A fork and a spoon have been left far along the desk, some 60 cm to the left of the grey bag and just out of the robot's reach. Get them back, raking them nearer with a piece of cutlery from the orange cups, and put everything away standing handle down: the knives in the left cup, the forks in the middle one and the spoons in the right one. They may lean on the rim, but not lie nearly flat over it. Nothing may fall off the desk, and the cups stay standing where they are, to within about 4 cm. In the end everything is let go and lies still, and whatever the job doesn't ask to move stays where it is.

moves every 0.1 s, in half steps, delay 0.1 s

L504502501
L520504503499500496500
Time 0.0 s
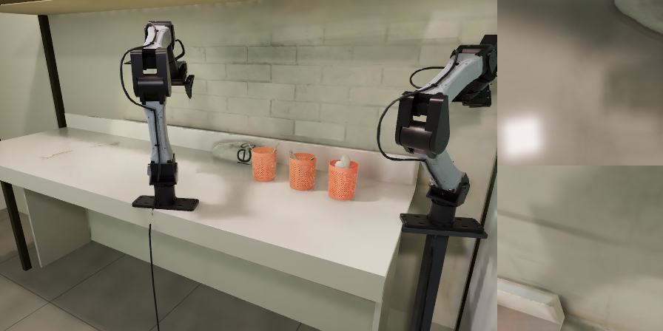C520 R653546512515553583598501481098 L436549571508588547599499484098

L540510505497498492500
L566516507494498487500
L586524505490494483500
L602528504487490480500
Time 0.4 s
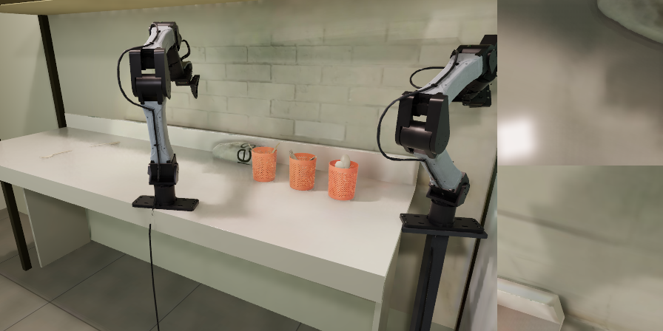C520 R653546512515553583598501481098 L443549572513588546598495482098

L615532497483486478500
L623534488481484477500
L628538475479482477500
L632538463477480479500
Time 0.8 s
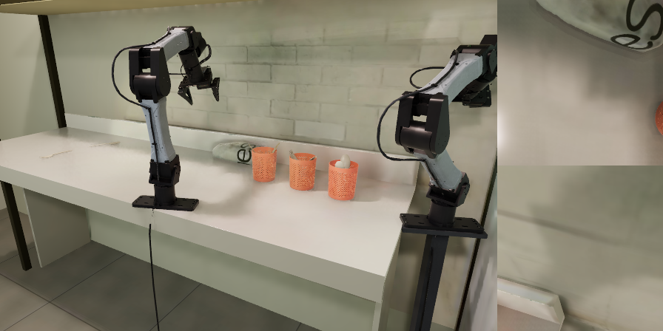C520 R653546512515553583598501481098 L467554570524590537597481482098

L630538451476478481500
L623538444476476483500
L611538436478476487500
L598534434479476489500
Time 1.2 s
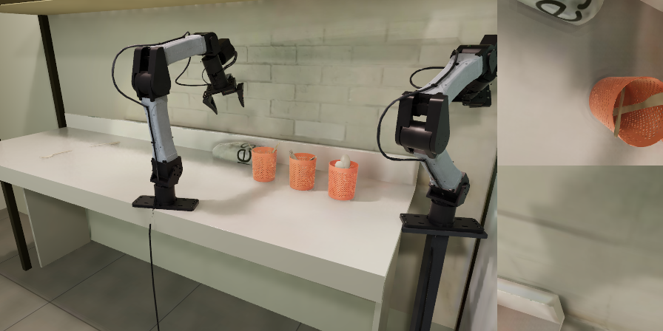C520 R653546512515553583598501481098 L487559561531591529595472487098

L583532436481478491500
L566528444483478494500
L546524456486480496500
L526520473490484499500
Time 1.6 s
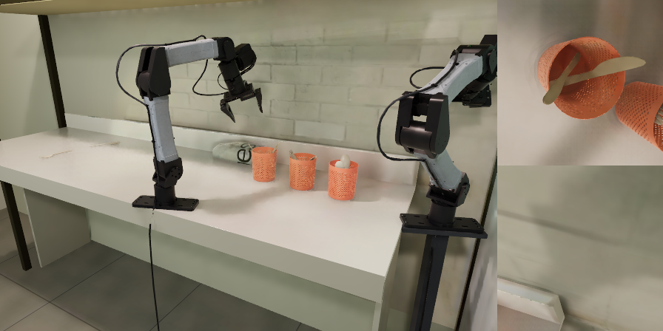C520 R653546512515553583598501481098 L502563550535591522594466494098

L508516489494486501500
L498512498496490503500
L496510499497494506500
L496512499497496506500
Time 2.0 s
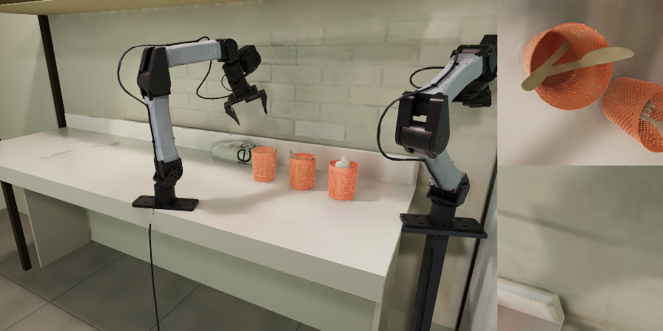C520 R653546512515553583598501481098 L505564547535591521593464501098

L496510499499498506500
L496508499
L496508497
L496508497
L496508497
L494508499
L494508499
L496508499
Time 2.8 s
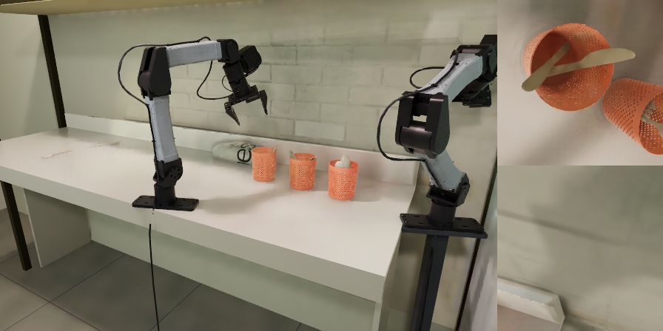C520 R653546512515553583598501481098 L505564547535591521593464501098

L496508497
L496508497
L492516499498498500491
L488524500497496496491
L480542499494494485472
L476544501494490471476
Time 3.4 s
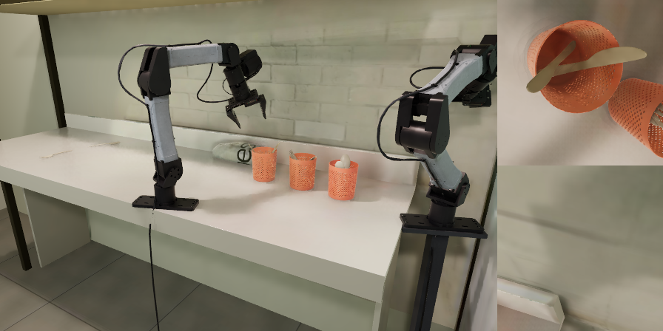C520 R653546512515553583598501481098 L503570547534592519594465503078

L475546505493488461464
L485544508494488455475
L505538511498492457477
L519534511499496464489
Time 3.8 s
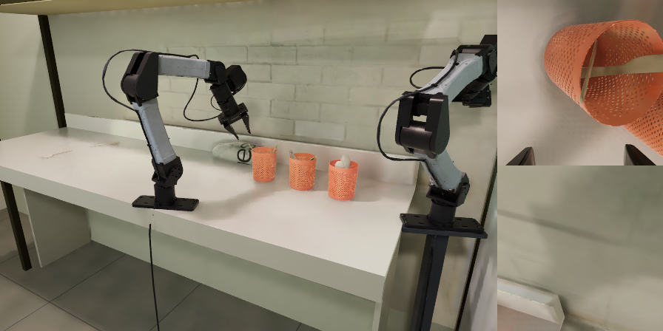C520 R653546512515553583598501481098 L496582547544588519587453513037

L535522513502500472495
L538514515503502478500
L534506515504502484500
L529510510501502490500
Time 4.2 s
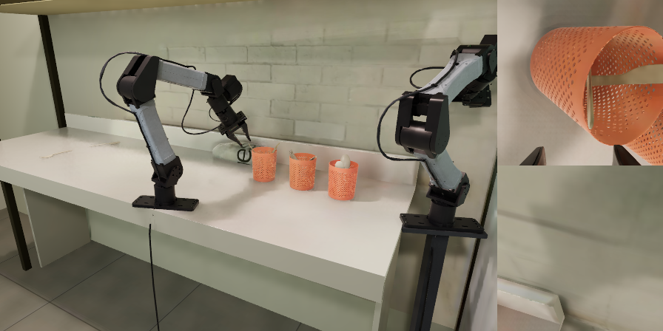C520 R653546512515553583598501481098 L499586549552583519583446513032

L522516505499500494500
L518516502
L516516500
L514514500
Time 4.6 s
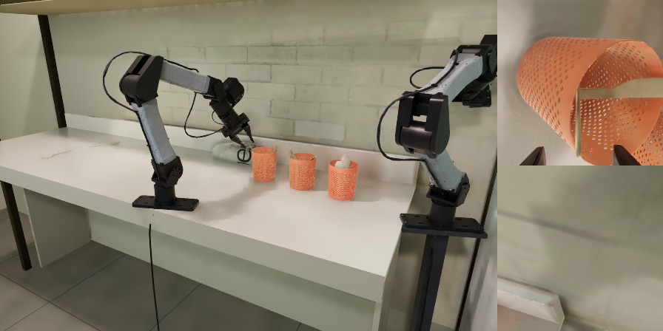C520 R653546512515553583598501481098 L502588551554582521581443514032

L512514500
L512516498
L510512497
L506510497
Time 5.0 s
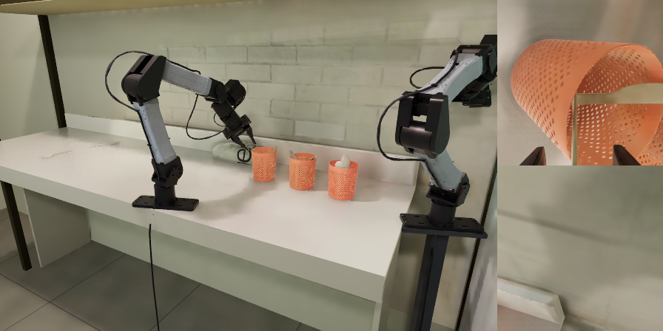C520 R653546512515553583598501481098 L503589551554582521581443514032

L504506497
L503506496
L501506494
L501506494
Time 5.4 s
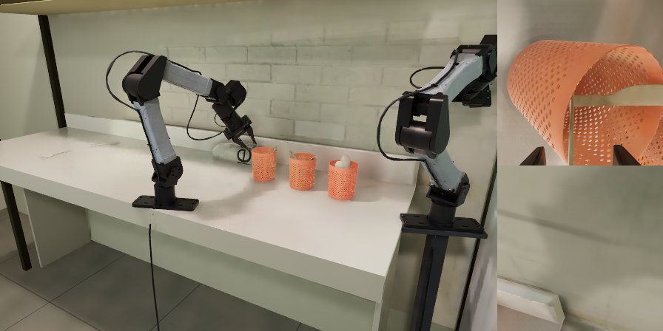C520 R653546512515553583598501481098 L504590551554581521581443514032

L501506494
L501506494
L501506494
L501504496
L501504496
L503504496
L501504496
L503506496498502500488
L503510494498502500488
L503510494498502500473
L503508494498502500479
